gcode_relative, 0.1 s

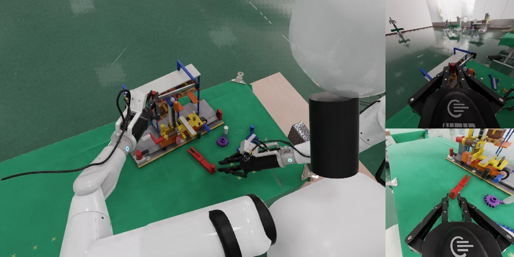R 385 -9 51, 48 70 -53, 83 -56 0, 26. L 585 163 346, 73 -63 -26, -67 -74 -7, 16. Camera -133 351 1196, 52 -24 -82, -42 -91 0

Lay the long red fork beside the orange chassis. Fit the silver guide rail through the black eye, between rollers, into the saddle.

T1 G91 G1 X0.0 Y0.0 Z0.0 A0.0 B0.0 C0.0 S27.0
T2 G91 G1 X0.4 Y-2.7 Z-0.2 A0.0 B0.0 C0.0 S0.0
